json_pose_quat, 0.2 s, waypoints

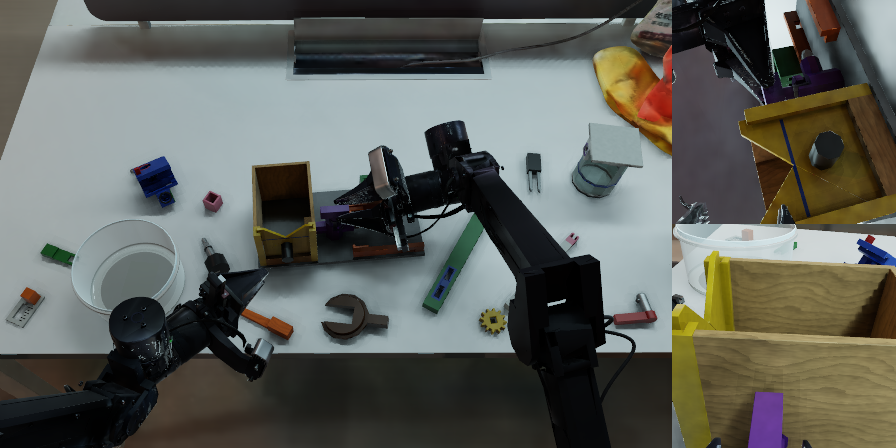R 482 17 79, -19 96 -22, 98 19 0, 28. L 339 128 117, 75 -63 -22, -9 23 -97, 25. Camera -4 -5 852, 51 4 -86, 6 -100 0
{"right": {"position": [0.482, 0.017, 0.079], "rotation": [0.483, -0.497, -0.601, -0.397], "gripper": 0.028}, "left": {"position": [0.339, 0.128, 0.117], "rotation": [0.299, -0.287, 0.725, -0.550], "gripper": 0.025}}

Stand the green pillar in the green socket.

{"right": {"position": [0.484, 0.008, 0.080], "rotation": [0.485, -0.497, -0.601, -0.396], "gripper": 0.029}}
